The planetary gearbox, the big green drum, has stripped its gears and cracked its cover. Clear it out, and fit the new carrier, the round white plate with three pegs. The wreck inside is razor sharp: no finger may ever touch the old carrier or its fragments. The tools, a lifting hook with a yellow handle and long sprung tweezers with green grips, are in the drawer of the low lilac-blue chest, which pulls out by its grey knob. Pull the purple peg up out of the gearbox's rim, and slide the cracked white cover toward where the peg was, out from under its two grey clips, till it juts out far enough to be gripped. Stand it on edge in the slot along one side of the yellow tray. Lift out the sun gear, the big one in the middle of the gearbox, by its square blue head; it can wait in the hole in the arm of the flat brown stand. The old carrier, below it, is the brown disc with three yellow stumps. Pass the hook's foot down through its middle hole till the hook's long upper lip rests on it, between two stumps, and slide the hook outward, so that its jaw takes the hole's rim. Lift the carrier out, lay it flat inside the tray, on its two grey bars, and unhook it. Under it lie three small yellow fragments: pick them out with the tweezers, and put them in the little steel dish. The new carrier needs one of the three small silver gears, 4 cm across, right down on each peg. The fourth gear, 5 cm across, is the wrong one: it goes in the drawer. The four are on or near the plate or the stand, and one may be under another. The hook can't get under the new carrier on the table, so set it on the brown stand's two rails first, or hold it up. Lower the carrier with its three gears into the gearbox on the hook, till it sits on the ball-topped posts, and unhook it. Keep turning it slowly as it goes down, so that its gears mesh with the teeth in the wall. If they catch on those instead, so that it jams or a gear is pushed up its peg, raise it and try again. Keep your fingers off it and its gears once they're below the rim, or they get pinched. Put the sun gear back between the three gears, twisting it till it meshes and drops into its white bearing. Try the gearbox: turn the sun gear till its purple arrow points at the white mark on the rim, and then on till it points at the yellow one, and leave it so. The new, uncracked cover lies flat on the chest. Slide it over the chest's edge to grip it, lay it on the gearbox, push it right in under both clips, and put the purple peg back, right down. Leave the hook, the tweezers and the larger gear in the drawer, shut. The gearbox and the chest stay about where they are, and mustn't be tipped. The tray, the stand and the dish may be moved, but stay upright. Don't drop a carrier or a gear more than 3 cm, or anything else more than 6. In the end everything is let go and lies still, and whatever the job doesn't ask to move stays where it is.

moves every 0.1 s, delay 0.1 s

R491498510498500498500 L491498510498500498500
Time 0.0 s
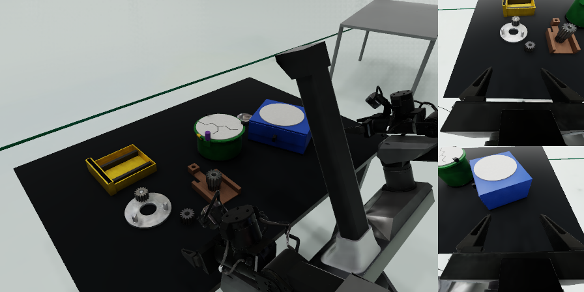C536 R608641473441543568575500566094 L486646359441550564575504566094

R482497521496500497500 L482496521497500497500
R477501527493500494500 L477500527494500494500
R476504527491500493500 L476503527492500493500
R476503528492501492500 L475503527492500493500
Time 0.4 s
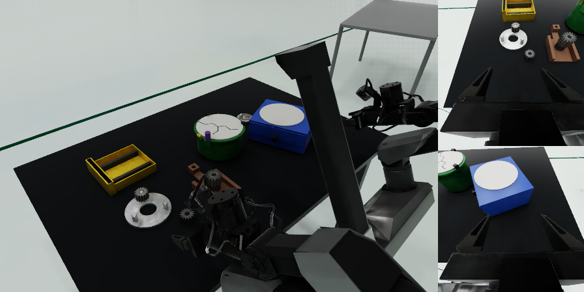C536 R601638481441546566575501566094 L479643367442553562575504566094

R484504519495501494500 L485503518495500495500
R484504519495501495500 L486501519495501496500
R479501522494500495500 L482498524495502495500
R476498529494501495500 L475495529495500495500
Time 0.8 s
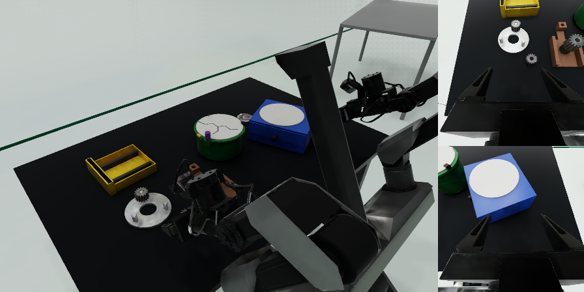C536 R592636490444554563575500566094 L471643376447561559576504565094

R484502520495501496500 L482499518496499497500
R482504515496499496487 L492499520499502498494
R474502514496497497487 L495496525501504499494
R467499516496496498493 L495494531502505499500
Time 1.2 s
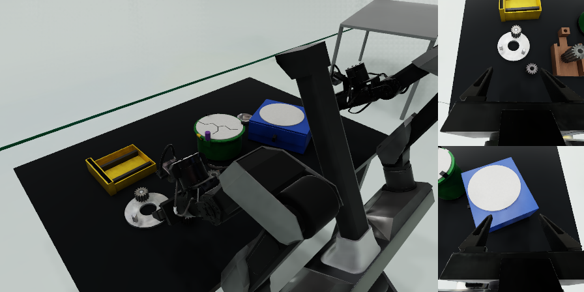C536 R583635497445558559574501568083 L466642385449564557577504564089

R466502514497495497481 L498494534503505500488
R465503511498495497482 L503494537505506501488
R463503509497495497490 L507494540506508501493
R476504506498496498500 L505497526504506500500
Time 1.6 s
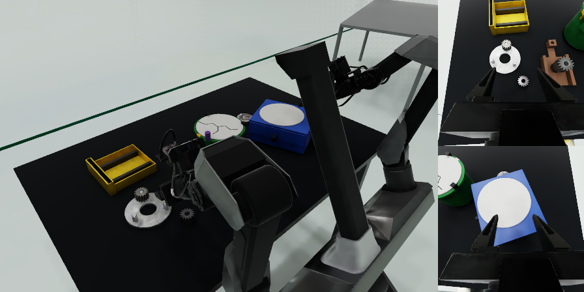C536 R569633501442561554569501573065 L465639398452559564581502559077

R476504505499496498482 L506497526503505500489
R470503505499496498482 L508494531504505501489
R462501506499496498490 L511492539506506502494
R476504504498497498500 L508497526503504501500
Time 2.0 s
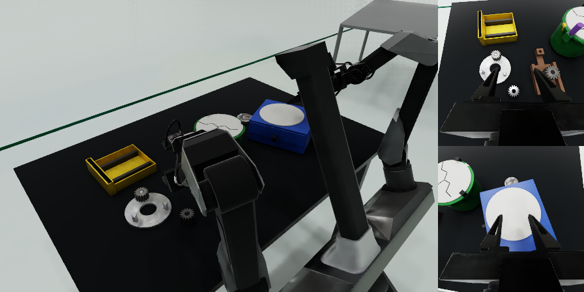C536 R558632503439562551565501576047 L468636409454554571584500554067

R475505503498497498482 L509498525503505501489
R469504503499496498482 L510495531504505502489
R462502504500495498491 L512493537505505502493
R476505502499497498500 L510497525503504501500
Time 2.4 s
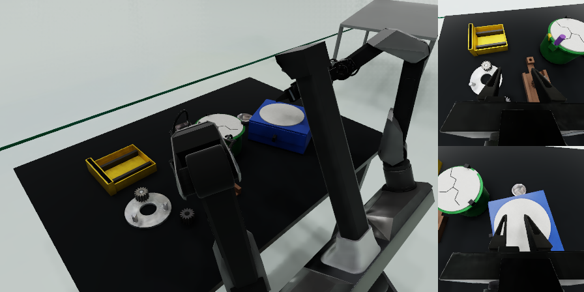C536 R546632504437562547560501580030 L471634420457549576587499550056

R475506502499498498482 L510497525503504501489
R469504502499497498482 L512494531504504502489
R461503503500496499490 L515493537505505502494
R475506502500497498500 L511498525503504501500
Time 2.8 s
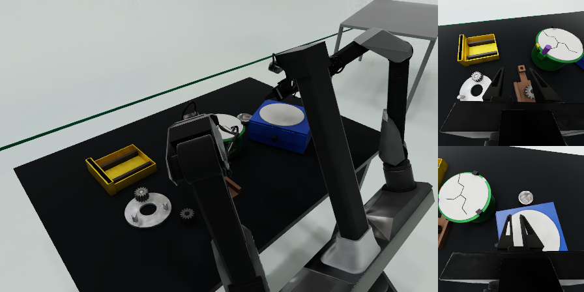C536 R535631505435562544557502582013 L475632431460544580589499545046

R475509501499497498488 L510499525503504501493
R469507501500497498488 L512497530504504502493
R461506501500496498500 L515496536505504502495
R475509500499497498500 L512500524503503501500
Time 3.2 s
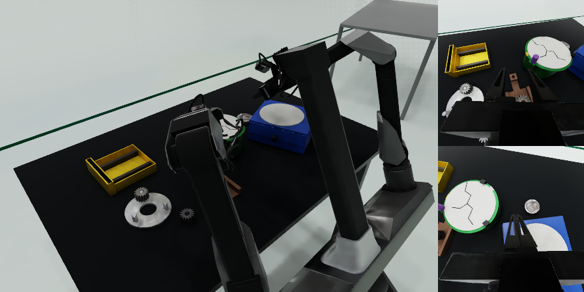C536 R523631505434563541553501585000 L479631442463539585591498541039

R475511501500497498500 L512501525503504502500
R469511501500497498500 L513500531504504503500
R464511501500496499500 L515500534505504502500
R477513499500497498500 L511503523502503501500
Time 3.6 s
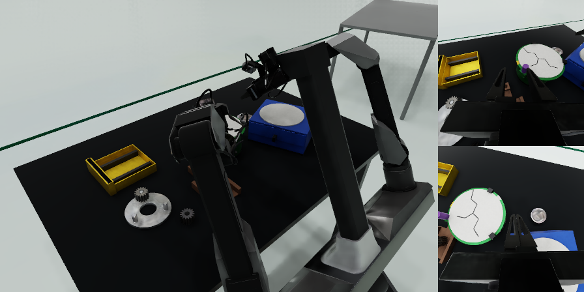C536 R512632506432563538550500587000 L484630453465533588593499537038

R482515499500498498500 L509505519502503501500
R483514499 L508505518503502502500
R483514500500498499500 L508506517503502501500
R490513499 L506506511
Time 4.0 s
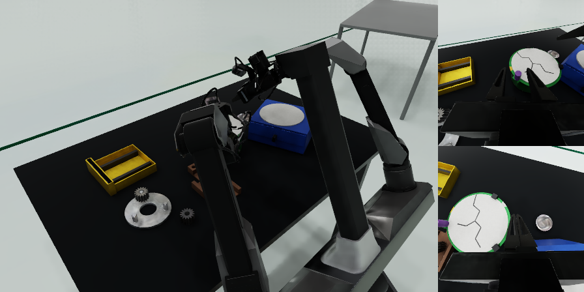C536 R505636506432563537547500588000 L486633459467530589594500535038

R496513500 L503506507
R499513500 L501506504
R500512501 L500507503
R500513501 L500508502
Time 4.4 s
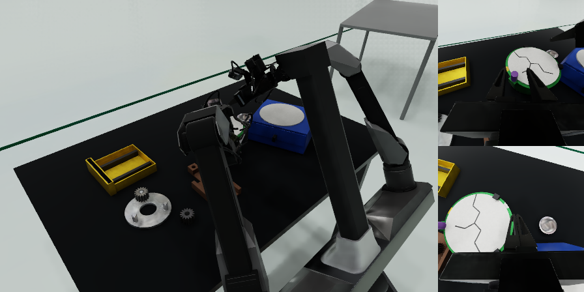C536 R504639505431563536546500589000 L487635461468529590594499534038

R501512502 L499508502
R501512501 L500508502
R501511501 L500508502
R501508502 L499505501
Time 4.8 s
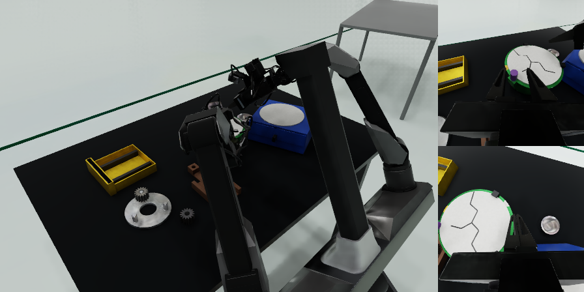C536 R504642505431563536546500589000 L488637462468529590594499534038

R501506502 L499502500
R501504502
R501504502
R501503502
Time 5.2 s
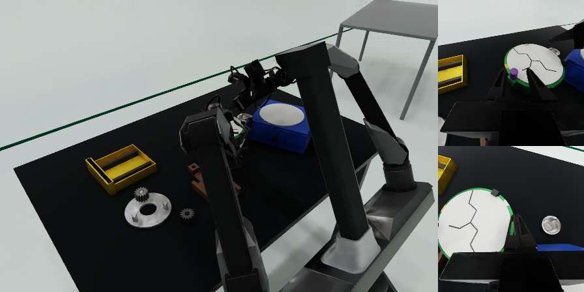C536 R504643505432564536546500589000 L488638462468529590594499534038

R501503502
R501503501
hold
hold
hold
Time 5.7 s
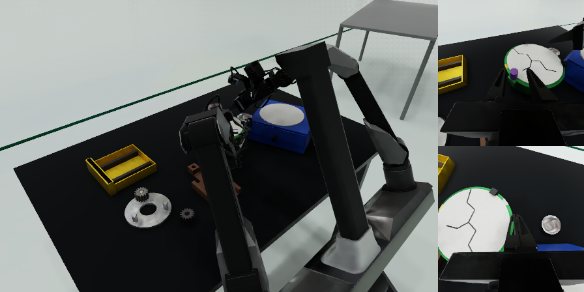C536 R504643506432564536546500589000 L487638462468529590594499534038

hold
L497506502500501501500
L495510504
L496511503
L499511504
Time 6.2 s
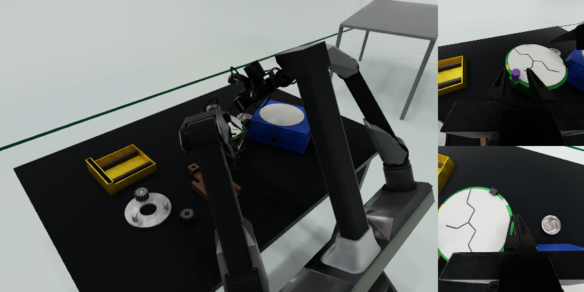C536 R504643506432564536547500589000 L486641463468529590594500533038

L499509504
L498509504
L499506503
L500505503
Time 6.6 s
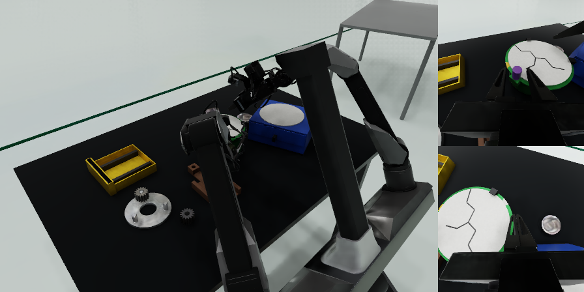C536 R504643506432564536547500589000 L486643464468529590594500533038

L499505503
L499507504
L499506503
L500504502499501500462
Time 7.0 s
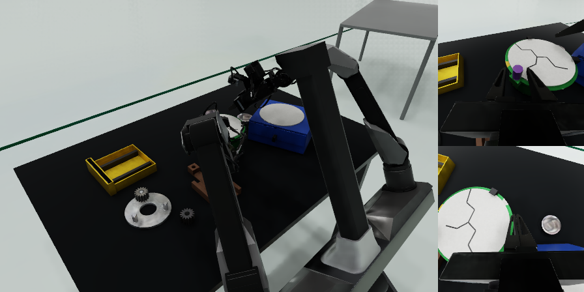C536 R504643506432564536547500589000 L485645465468529590594500533038

L500501501499500500462
L499499501500500500477
L500499501500500500483
L499500501500500500483
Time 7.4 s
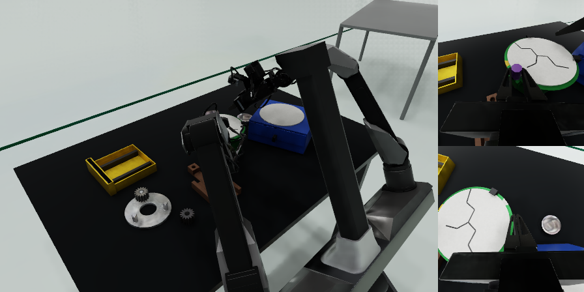C536 R504643506432564536547499589000 L485646465469529590595500532018

L500500501500500500483
hold
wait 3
L500493500
L500486500
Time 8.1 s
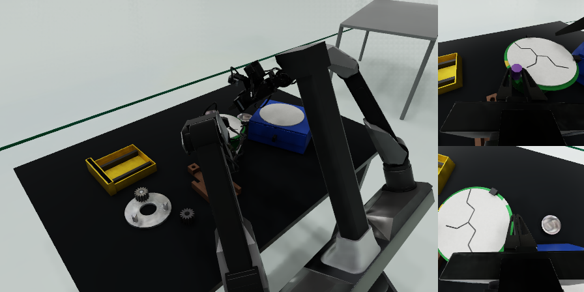C536 R504643506432564536547499589000 L486646465469530590595500532018

L500480500
L499476500
L500477495500500499490
L502481490497500498490
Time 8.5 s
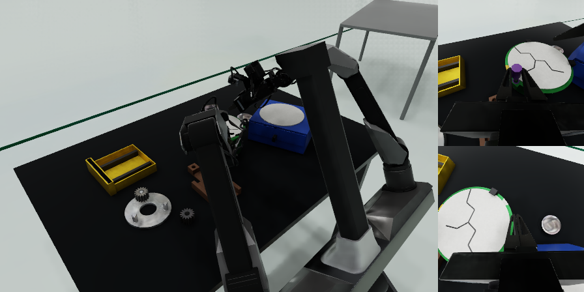C536 R504643506432564536547499589000 L485640465469531590595501532018

L504489478490501497490
L506494468486502496490
L505497462485502495490
L506501461484502495490
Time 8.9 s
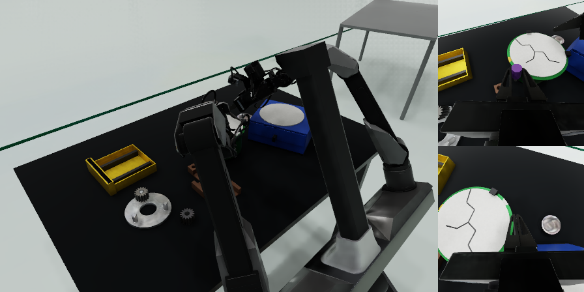C536 R504643506432564536547499589000 L487639454473549583595502530018

L503500474490502497490
L504502475490502497490
L505509468486501496490
L505507474489502497490
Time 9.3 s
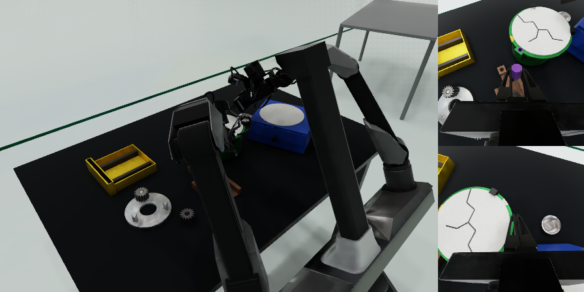C536 R504643506432564536547499589000 L489643442478566572596502527018

L505506474490502498490
L506511468487502496490
L505509473489501497490
L504508474489501497490
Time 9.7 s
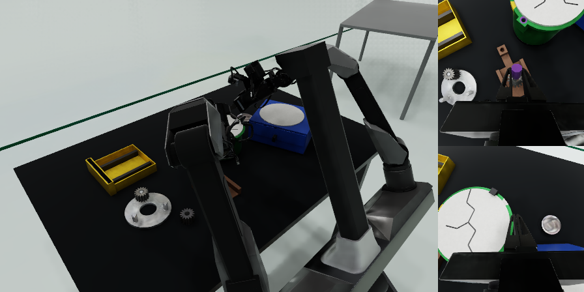C536 R504643506432564536547499589000 L490646432482577561597503525018

L506512468486502496490
L505510474488502497490
L505509474488501497490
L506512469486501496490
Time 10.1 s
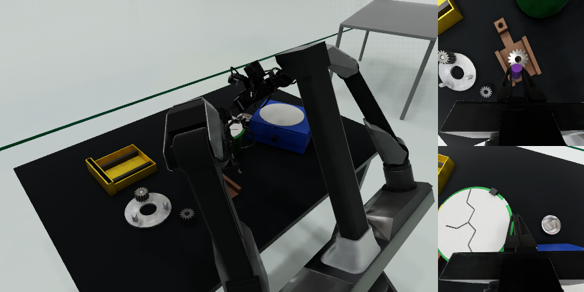C536 R504643506432564536547499589000 L492651421487587547597503523018

L505510474489502497490
L504510475488501497490
L506514469485501496490
L505512476488501497490
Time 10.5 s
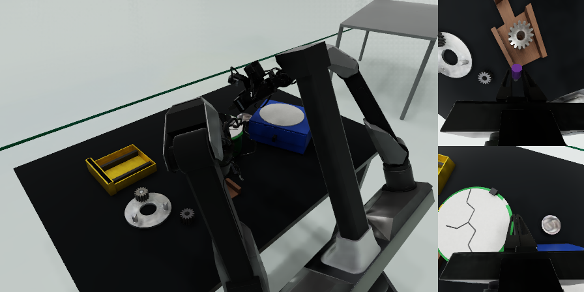C536 R504643506432564536547499589000 L494655410492595530598502521018

L505513475487501497490
L506517469483502496490
L505514477487501497490
L504514481489500498490
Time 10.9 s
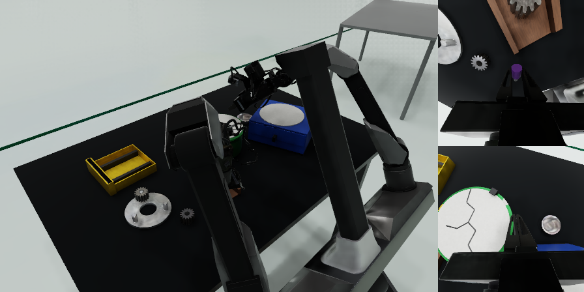C536 R504643506432564536547499589000 L496660400496599512598501519018

L505516479487501497490
L505516478487501497490
L503516485491501498490
L502516491495501499490
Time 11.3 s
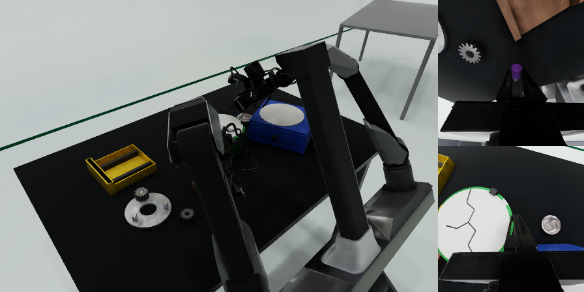C536 R504643506432564536547499589000 L497665394499600500598501519018

L501515494497500499490
L502513494
L502510495
L502509495
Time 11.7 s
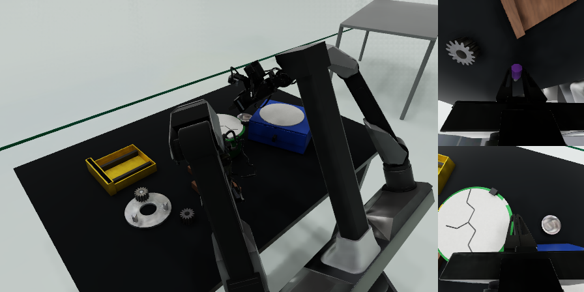C536 R504643506432564536547499589000 L497669393500600498598500519018

L501509496
L501509497
L501509497
L501506497
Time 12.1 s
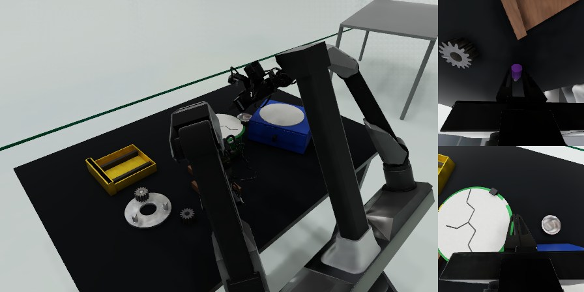C536 R504643506432564536547499589000 L497672393500600498598500519018

L501503496
L502502497
L502501497
L502501497
L501501497
L501501498
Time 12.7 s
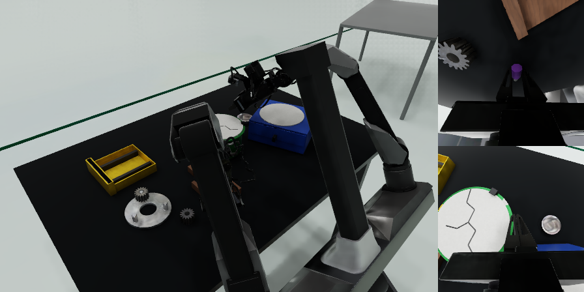C536 R504643506432564536547499589000 L497673393500600497598500519018

hold
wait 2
R500506499 L500500500499500500519
R501513499 L500500500499500500519
R502515499 L500500500500500500515
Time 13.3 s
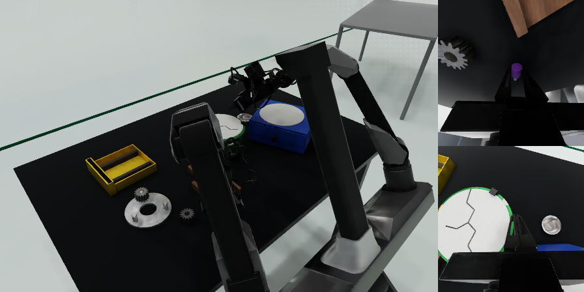C536 R504645505431563536547500588000 L498673392500600496598500519033

R502514499
R497508493
R494504487
R492503482
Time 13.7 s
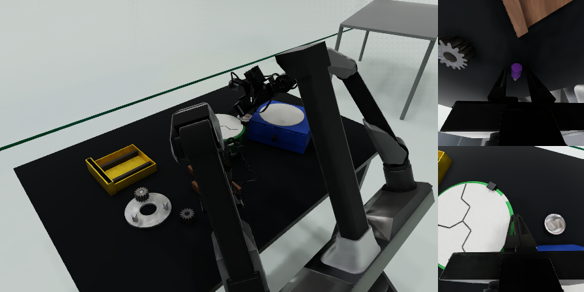C536 R504648505432563537547499588000 L498673392500600496598500519035

R492503481
R492503483
R493503485
R494502487
